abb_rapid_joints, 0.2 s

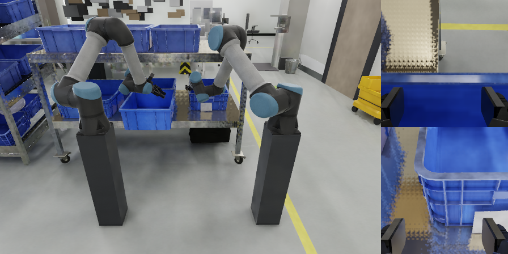R joints -146 -36 99 -203 -117 21, 616 -44 230, 82 0 -57, -1 -100 -1, 60. L joints -204 -43 112 -188 -138 53, 546 185 216, 0 -81 -58, -100 0 0, 60. Camera -1045 -3 758, 89 -1 -45, -1 -100 0
T_ROB_R: MoveAbsJ [-146.2,-36.5,98.9,-202.8,-117.5,21.2], vmax, fine, tool0;
T_ROB_R: g_MoveTo 59.5;
T_ROB_L: MoveAbsJ [-204.0,-43.1,112.1,-188.4,-137.9,52.9], vmax, fine, tool0;
T_ROB_L: g_MoveTo 59.6;

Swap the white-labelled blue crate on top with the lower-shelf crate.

T_ROB_R: MoveAbsJ [-145.0,-35.7,97.2,-200.9,-118.4,22.1], vmax, fine, tool0;
T_ROB_R: g_MoveTo 59.7;
T_ROB_L: MoveAbsJ [-202.6,-44.9,115.3,-187.8,-137.9,55.2], vmax, fine, tool0;
T_ROB_L: g_MoveTo 59.8;
